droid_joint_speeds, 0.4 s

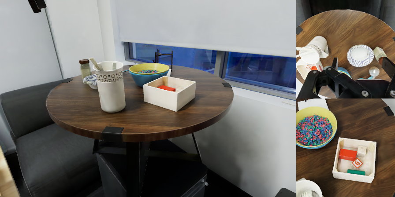R joints 3 -47 19 -141 5 106 22, 331 135 296, 19 -9 -98, 11 99 -7, 88. Camera 146 -492 256, 65 64 -41, 70 -72 -3

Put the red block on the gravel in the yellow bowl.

[-0.24, 0.22, -0.05, 0.04, -0.01, 0.17, 0.19, 0.01]
